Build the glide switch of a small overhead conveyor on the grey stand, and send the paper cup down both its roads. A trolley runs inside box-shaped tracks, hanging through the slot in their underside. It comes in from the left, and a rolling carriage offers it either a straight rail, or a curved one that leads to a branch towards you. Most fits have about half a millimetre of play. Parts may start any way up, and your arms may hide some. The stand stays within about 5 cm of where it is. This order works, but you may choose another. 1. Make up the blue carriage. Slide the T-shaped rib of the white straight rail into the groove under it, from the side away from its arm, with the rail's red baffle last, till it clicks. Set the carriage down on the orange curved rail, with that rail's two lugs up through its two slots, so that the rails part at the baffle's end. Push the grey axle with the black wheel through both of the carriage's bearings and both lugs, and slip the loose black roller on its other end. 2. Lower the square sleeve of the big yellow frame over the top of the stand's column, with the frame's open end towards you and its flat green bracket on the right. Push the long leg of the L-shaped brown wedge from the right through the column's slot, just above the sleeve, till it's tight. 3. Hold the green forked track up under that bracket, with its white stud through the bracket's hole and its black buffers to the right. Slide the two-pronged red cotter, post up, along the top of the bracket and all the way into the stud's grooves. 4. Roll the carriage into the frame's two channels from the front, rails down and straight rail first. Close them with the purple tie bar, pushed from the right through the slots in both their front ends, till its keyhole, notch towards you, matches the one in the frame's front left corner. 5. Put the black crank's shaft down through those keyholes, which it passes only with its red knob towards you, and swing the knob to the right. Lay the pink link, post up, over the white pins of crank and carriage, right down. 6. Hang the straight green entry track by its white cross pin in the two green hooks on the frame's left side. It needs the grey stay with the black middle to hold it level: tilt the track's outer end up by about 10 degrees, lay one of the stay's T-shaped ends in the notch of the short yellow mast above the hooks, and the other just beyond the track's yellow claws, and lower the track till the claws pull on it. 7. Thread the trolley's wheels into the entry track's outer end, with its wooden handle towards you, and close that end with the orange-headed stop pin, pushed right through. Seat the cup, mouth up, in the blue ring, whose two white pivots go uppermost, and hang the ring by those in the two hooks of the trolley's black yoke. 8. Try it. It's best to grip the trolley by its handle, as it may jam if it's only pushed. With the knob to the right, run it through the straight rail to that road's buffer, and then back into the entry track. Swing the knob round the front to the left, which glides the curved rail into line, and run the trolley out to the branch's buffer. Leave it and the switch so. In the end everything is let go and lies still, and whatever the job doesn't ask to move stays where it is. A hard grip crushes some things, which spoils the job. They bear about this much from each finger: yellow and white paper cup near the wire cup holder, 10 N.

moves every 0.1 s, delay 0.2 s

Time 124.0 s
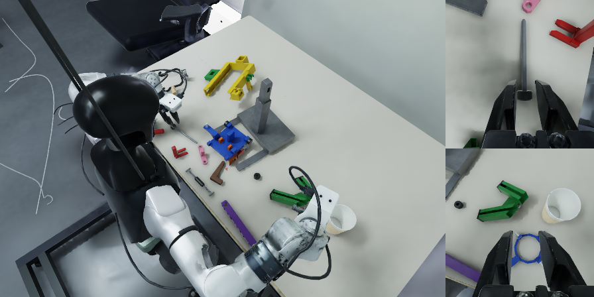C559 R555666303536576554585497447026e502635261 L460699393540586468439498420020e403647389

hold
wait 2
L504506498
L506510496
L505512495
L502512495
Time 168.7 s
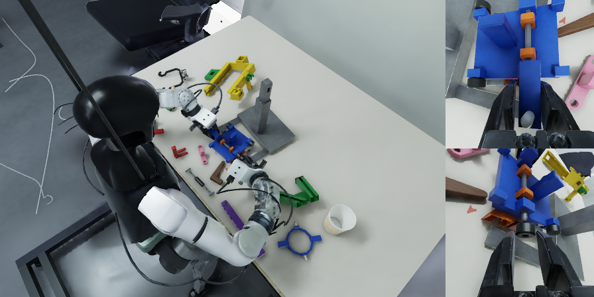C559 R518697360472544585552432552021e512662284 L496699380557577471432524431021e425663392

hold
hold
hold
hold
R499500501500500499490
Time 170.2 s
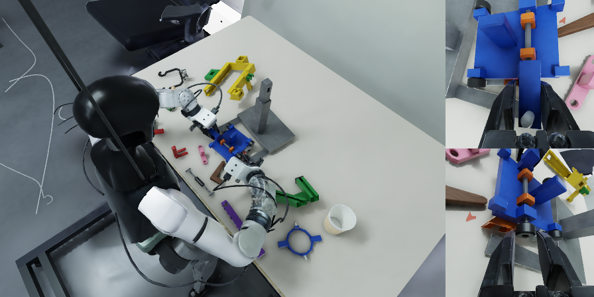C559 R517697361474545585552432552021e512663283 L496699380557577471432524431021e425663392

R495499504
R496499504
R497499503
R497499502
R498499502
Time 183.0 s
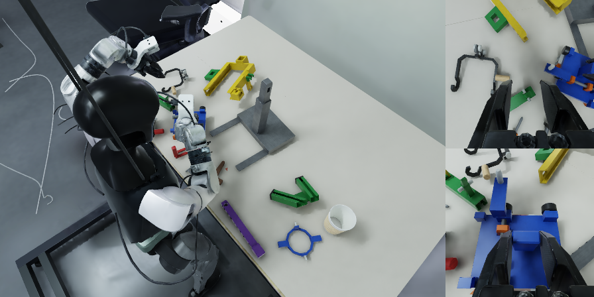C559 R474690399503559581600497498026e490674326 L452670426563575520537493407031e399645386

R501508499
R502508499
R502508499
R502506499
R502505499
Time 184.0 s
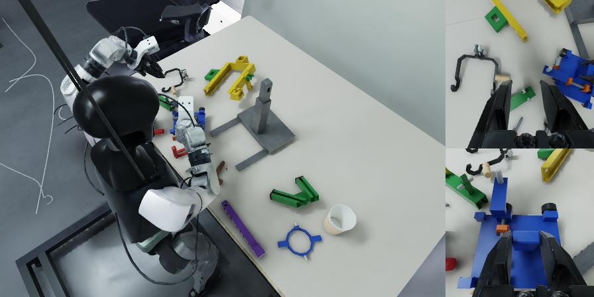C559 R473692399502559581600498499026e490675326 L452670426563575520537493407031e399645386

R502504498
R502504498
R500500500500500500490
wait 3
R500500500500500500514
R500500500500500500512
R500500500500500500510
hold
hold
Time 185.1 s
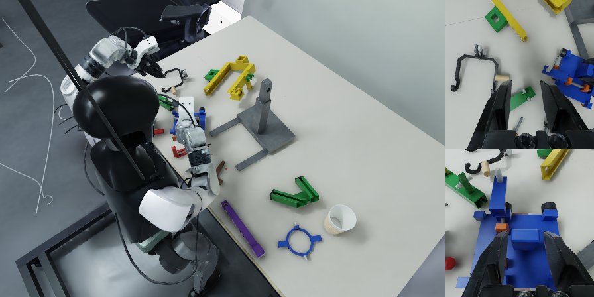C559 R474693399502559581600499499036e490675325 L452670427563575520537493407031e399646386

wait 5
R498497501501499500500 L505502502500497498500
R497496501502498500500 L510504505500493496500
R496496500 L521507504499491494500
R495496499502498499500 L527511502498491495500
R496498498 L527510497498495498500
R498500497500499500500 L522511494498497501500
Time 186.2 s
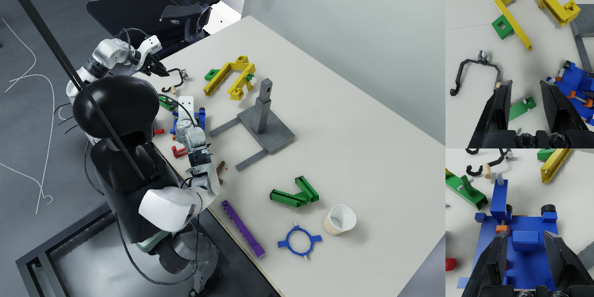C559 R473691399501557582600498500036e490675325 L458671430566570527547490412031e402649387

R501502497499501501500 L513507494
R502503496 L507505494e499498500
R503502494498502501500 L503502496e495493498
R502500492 L504500496
R501499489 L504498498
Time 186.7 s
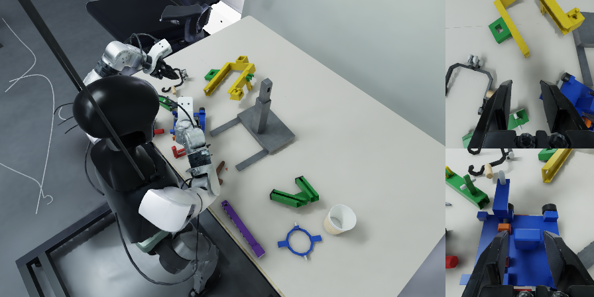C559 R473692398502557582600498499036e490675324 L462674429564571529550491414031e406653390

R499497488 L502499498
R499496486 L501499499
R499495484
R506494484501501501500
R513493485 Le496494499
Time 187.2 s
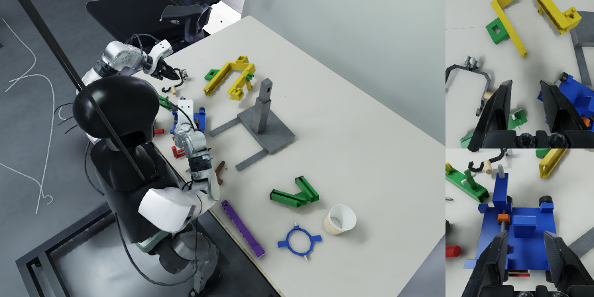C559 R474690393502558581600498498036e490677322 L463673428565571528549490413031e405651389

R518492486501502502500 Le496494498
R520492486501503502500
R521492486501503503500
R520491485501503502500 L498501501
R525488479501504503500 L499501501
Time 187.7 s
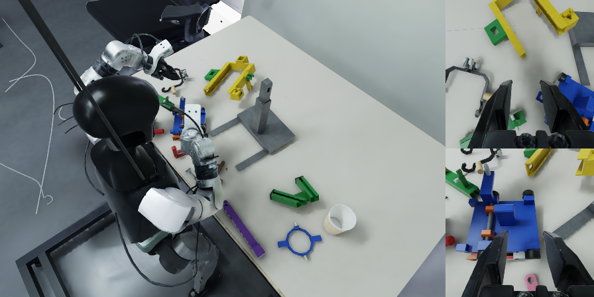C559 R482687387505557582600499494036e494678316 L464673428565570528548490413031e405650389

R528486473501505503500e519497480
R533481462500506503500e523495476
R532477455499507504500
R534475461502507506500
R540479468504508505500
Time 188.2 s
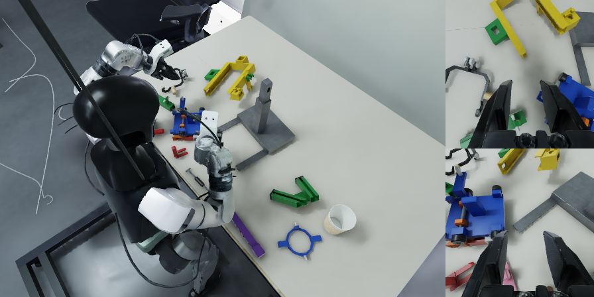C559 R495680374512556582599502484036e501677308 L464673428565570528548490413031e404650389

R551485477506509502500e519487463
R557490482506508500500e515487463
R563494480504509497500
R563497475502509498500 Le497496499
R562501464498509497500 Le497496499
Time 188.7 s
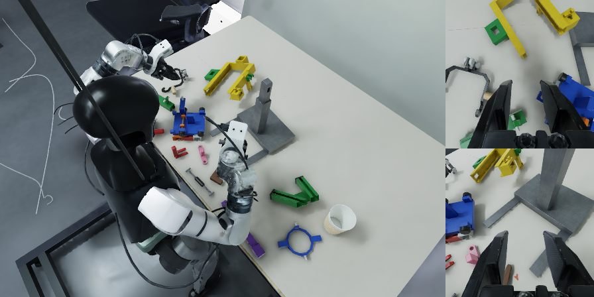C559 R516674363519551584596505474036e508671293 L464673428565570528548490413031e404650389

R559500459496509497500e504474456
R553499454494508497500e501471458
R549498451494508498500
R543496447493508499500
R541492443492509499500
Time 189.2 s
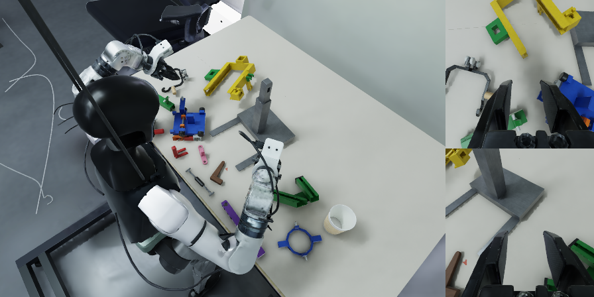C559 R539676345530558576593499464036e509661277 L463673428565571528549490413031e404649389

R536487440491509500500
R532484438491509502500
R526477437491509503500
R521472437492510504500
R513472450495508505500
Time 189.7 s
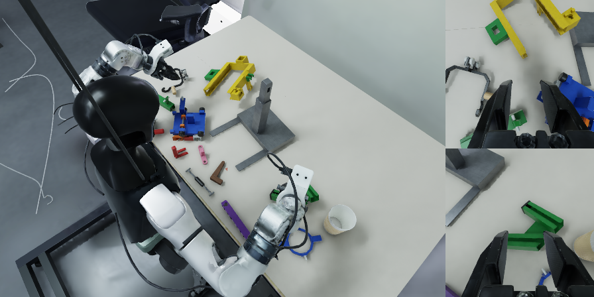C559 R552675319535571561589496454036e506648265 L464673428565570528548490413031e404649389

R510470462497507503500
R507478479499505501500
R505486489500504500500
R504492496
R504494496
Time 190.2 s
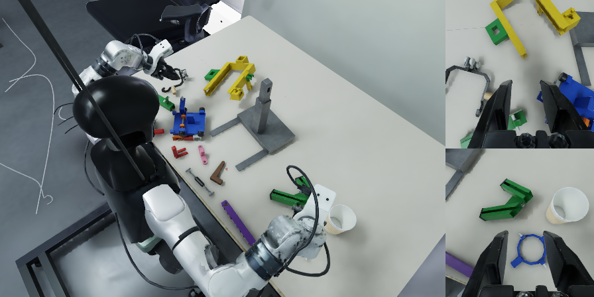C559 R554667305534576555586499449036e504639262 L464673428565570528548490413031e404649389

R504494496
R504495497
R503496497
R502498498
hold
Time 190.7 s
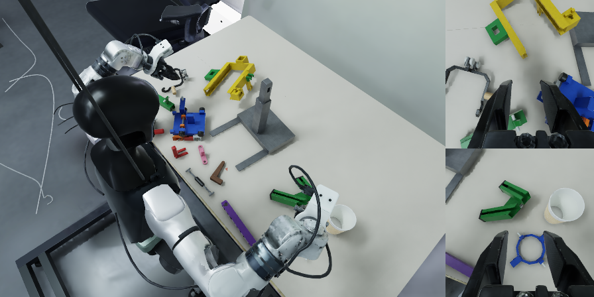C559 R555666304535576554585498447036e504639262 L464673428565570528548490413031e404649389

hold
hold
L508504506500495496500
L517508512501490492500
L536512515500485488500
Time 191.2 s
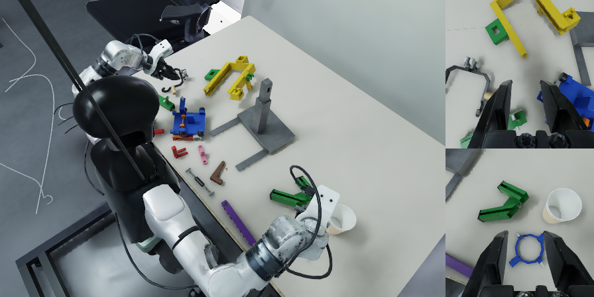C559 R556666304536576554585498447036e504638262 L464674429565570529550490414031e406652389

L548513517500482487500
L557516512497482487500
L557517511497482489500
L558515509497481489500
L558514509498481490500
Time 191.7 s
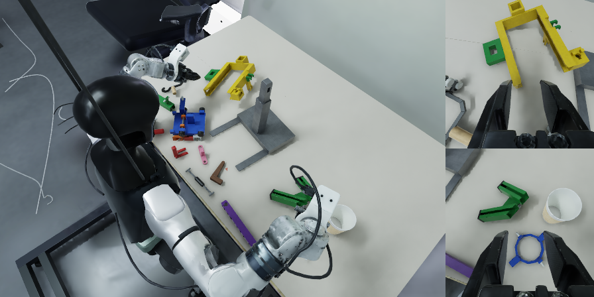C559 R556666304536576554585498447036e504638262 L485679434569557544566475430031e421665389

L558511506500481491500
L559509503501482492500
L548507496503488495500
L534501497505492498500
L520496496505498499500
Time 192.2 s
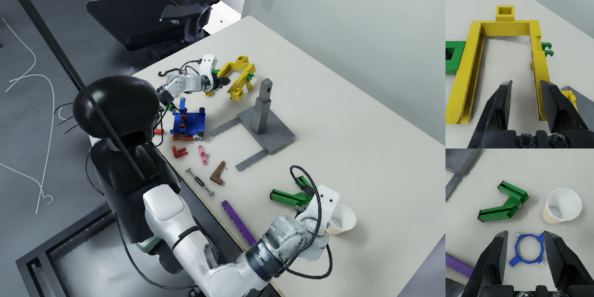C559 R556666304536576554585498447036e504638262 L510687436562551560579461452031e442671385

L514492496504501499500
L510490496504502499500
L510489494504503499500
L511489494504503499500
L511489494503503499500
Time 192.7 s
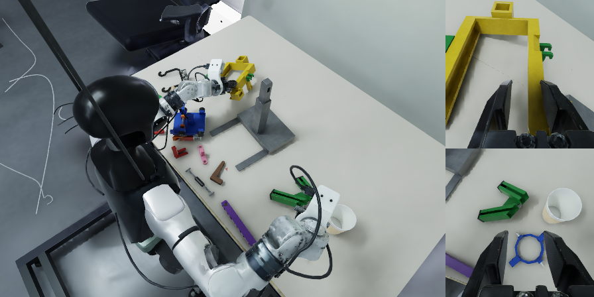C559 R556666304536576554585498447036e504638262 L512689437558551564581463455031e447671383

L508490495503503498500
L505493497
L503495498
L502498499
L501498499
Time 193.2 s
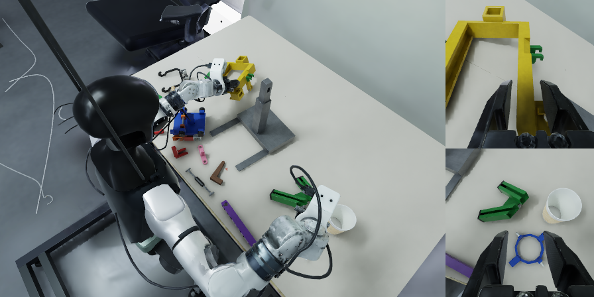C559 R556666304536576554585498447036e504638262 L515687435560548563580463452031e448671383

hold
hold
hold
hold
L503504506499499501500
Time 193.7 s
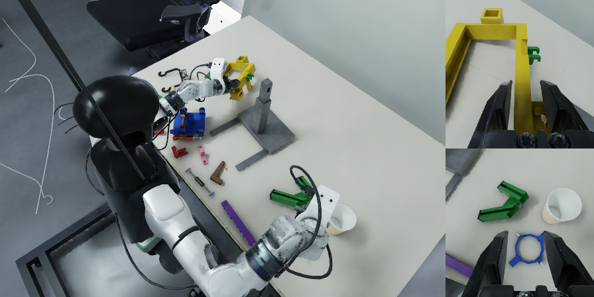C559 R556666304536576554585498447036e504638262 L515686435561548563579463451031e448670383

L505506510
L504510512
L503513510
L504511508
L504509508
L503510507
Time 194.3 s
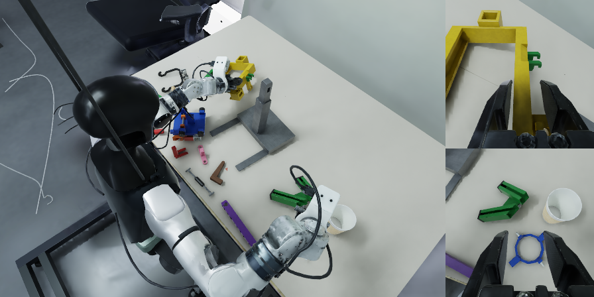C559 R556666304536576554585498447036e504638262 L518687439561547564579463452031e451667384

L502509506
L502508505
L501510504
L501507503
L499506502
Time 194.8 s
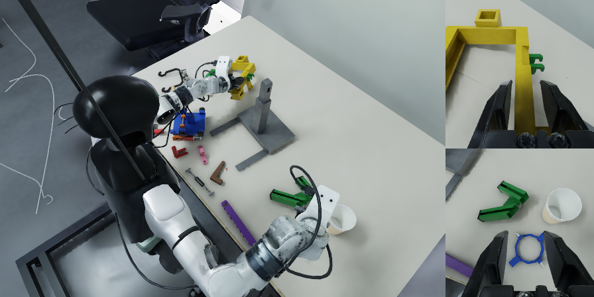C559 R556666304536576554585498447036e504638262 L520689441561548564579462452031e455663384

L499504501500499502469
L499502500500499501469
L500502500500500501482
L500501500500500501482
L499502500500500501482
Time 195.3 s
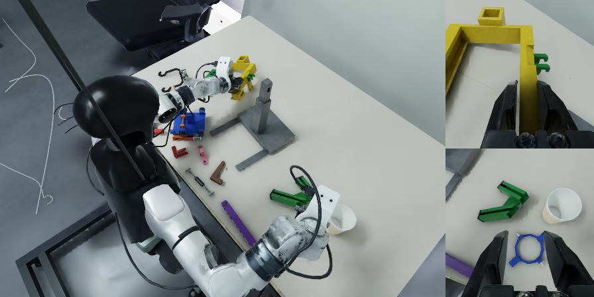C559 R556666304536576554585498447036e504638262 L520690441560548564580463453019e456661384

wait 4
L500497500
L501494499
L502490499
L502487500
L501485502502500498490
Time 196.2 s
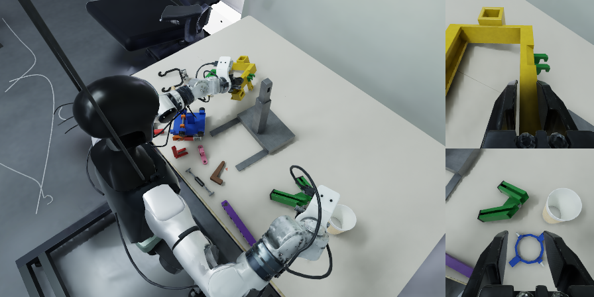C559 R556666304536576554585498447036e504638262 L520690441559549564581464453019e456661384

L502483504504500497490
L503481506505500496490
L503479508507500495490
L503478508508501495490
L503478509508501495490
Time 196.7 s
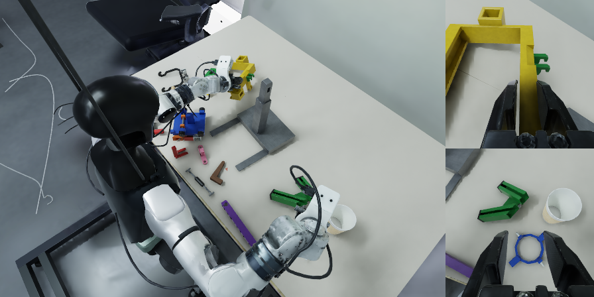C559 R556666304536576554585498447036e504638262 L519688441558550564581466453019e455661384

L502477508508501496490
L502476508508500496490
L502475507507500496490
L503474507507500495490
L503473507508500495490
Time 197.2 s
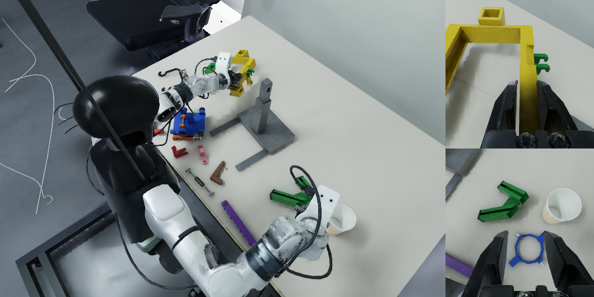C559 R556666304536576554585498447036e504638262 L519685444559545567581469450019e455661385

L502473507508500495490
L502471507508500495490
L502472507508500495490
L501474507508500496490
L502473507508500496490
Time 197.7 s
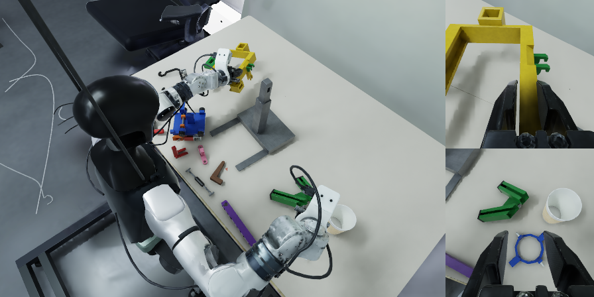C559 R556666304536576554585498447036e504638262 L518681446559540570580470448019e454661385

L502470507509501495490
L501469507510501495490
L498456511516501494490
L496445515522500494490
L494437516526501495490
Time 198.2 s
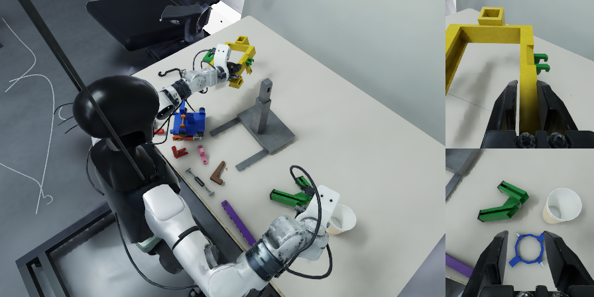C559 R556666304536576554585498447036e504638262 L518675448560533573580475445019e453660387

L494436513528501496490
L495431507529503495490
L497432502530504496490
L496433498530504497490
L496436495529504498490
